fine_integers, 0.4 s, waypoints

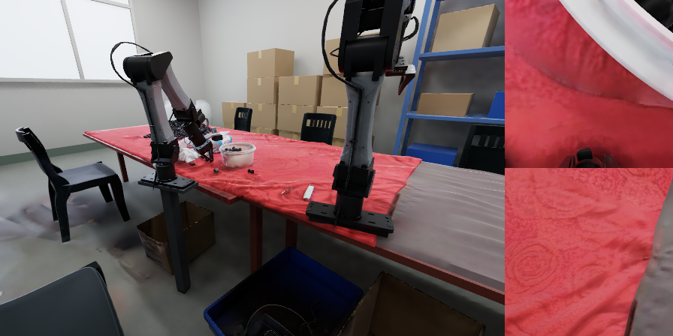R 283 -349 322, 48 -2 -88, 0 -100 3, 98. L 268 296 29, 39 -25 -89, -52 -86 2, 13. Camera -543 -280 331, 86 38 -34, 41 -91 -1
28290,-34932,32168,30168,117,7765,9800,26756,29603,2931,28136,-7783,6859,1331

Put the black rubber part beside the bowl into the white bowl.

28276,-34922,32181,30168,121,7768,9820,27167,28503,12364,30479,-3448,5842,0
